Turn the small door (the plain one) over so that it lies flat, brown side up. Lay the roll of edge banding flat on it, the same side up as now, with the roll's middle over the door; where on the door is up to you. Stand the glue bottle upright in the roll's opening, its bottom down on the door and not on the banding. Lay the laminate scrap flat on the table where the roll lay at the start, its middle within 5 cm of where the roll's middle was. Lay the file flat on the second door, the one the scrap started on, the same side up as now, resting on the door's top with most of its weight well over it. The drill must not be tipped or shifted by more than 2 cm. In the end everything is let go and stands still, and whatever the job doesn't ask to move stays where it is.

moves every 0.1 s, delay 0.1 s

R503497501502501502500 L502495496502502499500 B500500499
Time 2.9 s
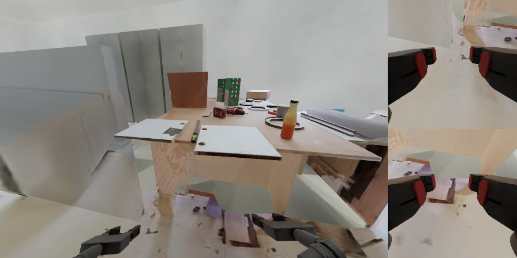C520 R603696389503568573600496499106e611636240 L391716388498569572600502501106e386638237 E500521

R509493502503503504500 L501492489503503499500
R516487500507505509500e523496481 L504484478506505498500
R523482498510507512500e530494470 L508474471509508497500
R532480488511509514500 L511468462511511496500
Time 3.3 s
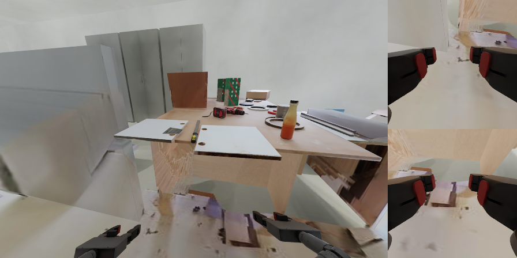C520 R606691390501562579600507494106e614636234 L394709383505563578600499494106e381636228 E500521

R536478480513510516500 L512462458513513495500
R537478468513509516500 L513461456514513495500
R537479458512508515500e507481436 L514460456514513495500
R535482452510508513500 L514460457514513495500
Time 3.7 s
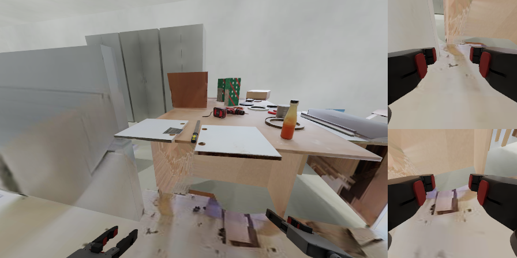C520 R623681377499544590592535484106e618630208 L400689364527542587596495472106e363623204 E500521

R533484449509507511500 L514458458514513495500
R523484448509507511500 L514457459515514496500
R514486447508507511500 L514458459515514496500
R499484449509506511500 L512464464512511496500
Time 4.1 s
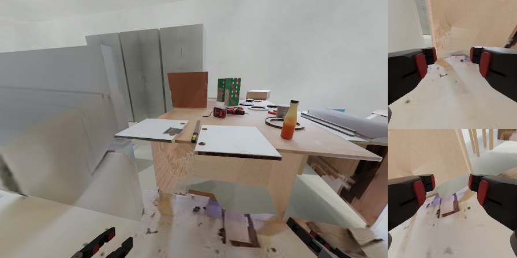C520 R633674355503532595583552480106e615618186 L407670347548519586588497452106e351611195 E500521

R486484450509506512500 L510468470510510496500e493490498
R480485457508506511500 L506479479507507498500
R477488463507506509500 L504487486505504499500
R483491475505504506500 L501495493
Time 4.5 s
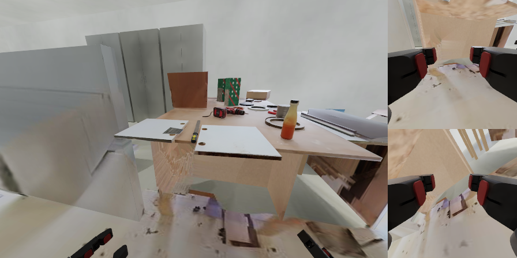C520 R625667336507520598572567481106e605607172 L410659337557506582582500442106e348607195 E500521

R490494485503502504500
R496497493
R501499498
hold
